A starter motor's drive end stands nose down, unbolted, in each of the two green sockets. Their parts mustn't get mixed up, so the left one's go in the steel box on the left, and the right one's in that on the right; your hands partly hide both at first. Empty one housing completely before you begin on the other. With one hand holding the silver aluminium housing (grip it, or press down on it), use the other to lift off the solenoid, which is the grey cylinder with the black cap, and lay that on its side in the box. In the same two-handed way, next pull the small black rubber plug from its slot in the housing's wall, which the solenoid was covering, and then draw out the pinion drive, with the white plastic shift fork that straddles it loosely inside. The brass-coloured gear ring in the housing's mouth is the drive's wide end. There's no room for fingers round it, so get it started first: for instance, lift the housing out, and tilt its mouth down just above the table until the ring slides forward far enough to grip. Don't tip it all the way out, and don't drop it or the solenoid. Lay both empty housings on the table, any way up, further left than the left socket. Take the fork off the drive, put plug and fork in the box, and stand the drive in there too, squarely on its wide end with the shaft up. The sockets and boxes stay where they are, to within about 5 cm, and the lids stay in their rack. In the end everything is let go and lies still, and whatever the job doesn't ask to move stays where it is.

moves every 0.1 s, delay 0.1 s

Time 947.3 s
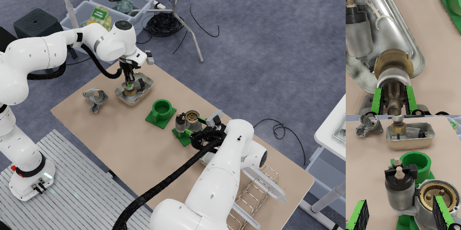C557 R514781422431535563567501574076e507699291 L440793488491600497536500407028e352699418

R501504499 L501497500
R501503499 L500498500
hold
hold
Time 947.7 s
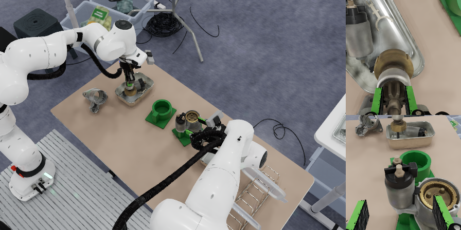C557 R515782421431535563568501574076e507699291 L441793488491600497536501407028e352699418

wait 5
L500509500
L500519500
L501531500
L501535501
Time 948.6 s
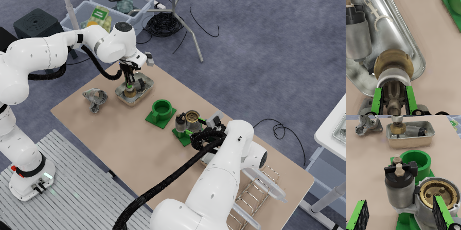C557 R515782421431535563568501574076e507699291 L440797488491600497536500407028e353699418

L501529501
L500522501
L500513501
L500510501
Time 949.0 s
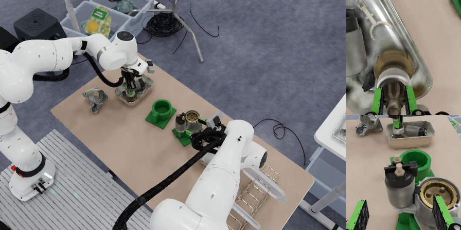C557 R515782421431535563568500574076e507699291 L440808488492600497536500407028e355700421

L501507501
L501506501
L500504501
L500503501
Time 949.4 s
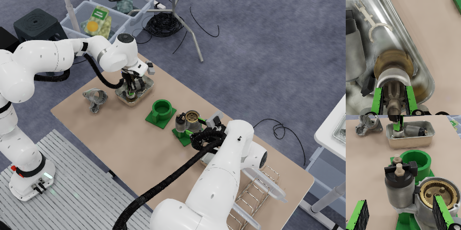C557 R515782421431535563568500574076e507699291 L441810488492600497536500407028e356701421

L500503501
L500503501
L500503501
L500503501
L500503501
L500502501
L500502500
L499502500
L499502500
L499502500500499500518
L499502500500499500518
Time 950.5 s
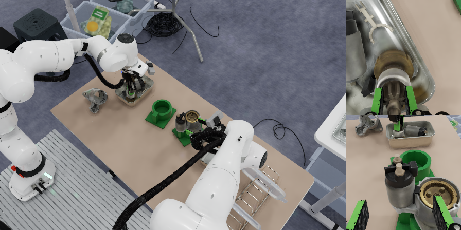C557 R515782421431535563568500574076e507699291 L441810488492600497536500407028e355701421

L499490500500500500518
L500475500499500500510
L504460497498499499500
L506458493496499498500
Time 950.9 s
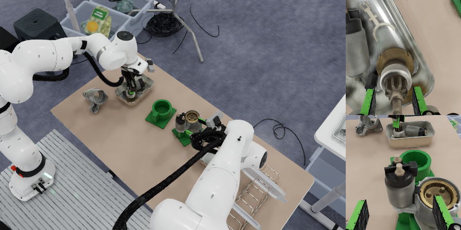C557 R515782421431535563568500574076e507699291 L441805489492600497537500407046e355700421

L525477484490496494460
L541493475485492490460
L558506469481490486460
L564505466480489484468
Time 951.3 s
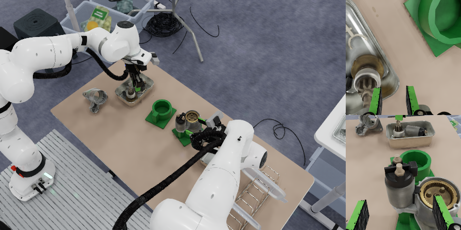C557 R515782421431535563568500574076e507699291 L453797481504598482543482412027e357701422

L566500464480489484478
L566500465480489485488
L567500465481490486500
L567500466482490486500
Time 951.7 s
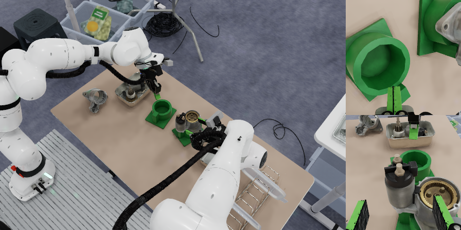C557 R515782421431535563568500574076e507699291 L480799467530586458549448430000e364707429

L559498469485492488500
L550497474487493489500
L534496483491495493500
L523496488494497495500
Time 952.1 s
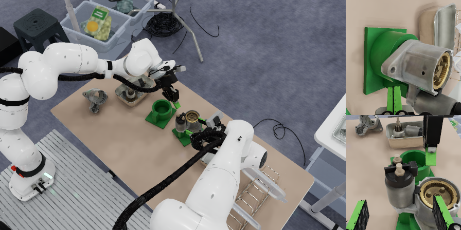C557 R515782421431535563568500574076e507699291 L503800456548570447547428448000e372714434

L510495494497499497500
L504495497
L501497499
L501496498
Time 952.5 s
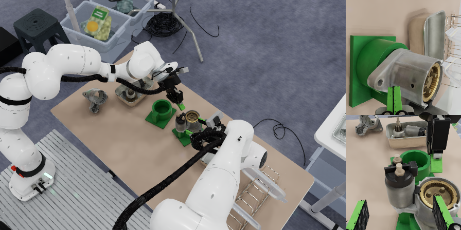C557 R515782421431535563568500574076e507699291 L507800454551566446545425452000e373716435

L501496498
L501496498
L500497499
L500498499
hold
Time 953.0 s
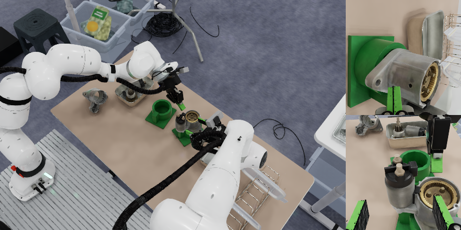C557 R515782421431535563568500574076e507699291 L507800453552566445545425452000e373716435

hold
hold
hold
R493504506 L501506499
R486509512 L502512497
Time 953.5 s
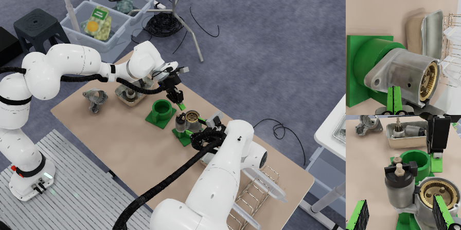C557 R514782421431536563567501574076e507699291 L507799453552566445545424452000e373716435

R479514519 L505519495
R478516522 L507520494
R483512519 L505516497
R486508516 L502512499
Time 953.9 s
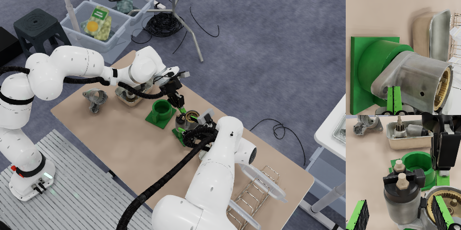C557 R506788428431536562567501574076e508701295 L509806451551566445545424452000e375718436

R490504512501500500460 L501509501
R490504510501500500460 L500509500
R495503507501500500460 L500509500
R499500503501500500460 L500509500
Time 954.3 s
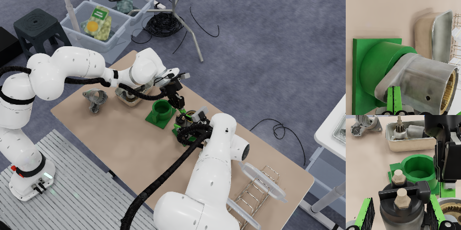C557 R501791432431536562567500574059e509702299 L509808451552565445545424453000e376719436

R500498500500500500460 L500509500
R498499499500500500460 L500509500
R498487499500500500460 L500509500
R497476498500500500460 L500509500
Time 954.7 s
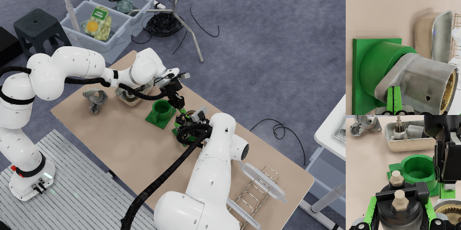C557 R501791433431536562567500574050e509702298 L509808451552565445544424453000e376719436

R498462499 L500509500
R499457499 L500509500
R517469495494506502490 L500509500
R534480491489511503490 L500509500
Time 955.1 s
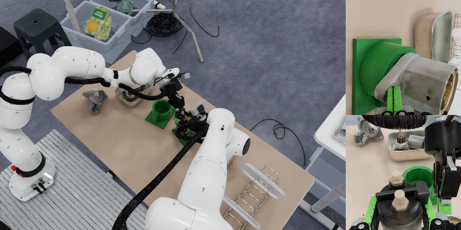C557 R501778432432537563568502573050e504699294 L509808451552565445544424453000e376719436

R552494485482516502490 L500509500
R558500483477518504490 L500509500
R558505484475520503490 L500509500
R553504486476520504490 L500509500
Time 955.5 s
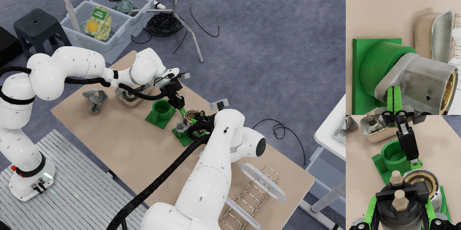C557 R524778426446553565583523550050e502697289 L509808451552565445544424453000e376719436

R546506488476520503490 L500509500
R543506489475520503490 L500509500
R538508491475520503490 L500509500
R535510492475521503490 L500509500
